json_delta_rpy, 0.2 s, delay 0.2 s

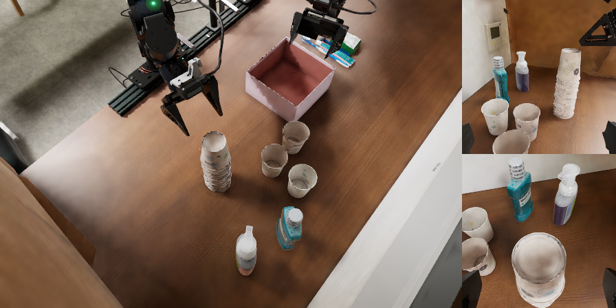R 360 -401 255, 81 -19 -56, -23 -97 1, 82. L 407 -69 250, 25 -97 -1, -97 -25 2, 91. Camera 665 -661 871, -30 35 -89, 76 65 0

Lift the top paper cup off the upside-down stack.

{"right": {"position": {"x": 4.3, "y": -0.6, "z": -3.5}, "rotation": {"roll": 0.1, "pitch": 0.0, "yaw": 0.2}, "grip": 0.85}, "left": {"grip": 0.97}}
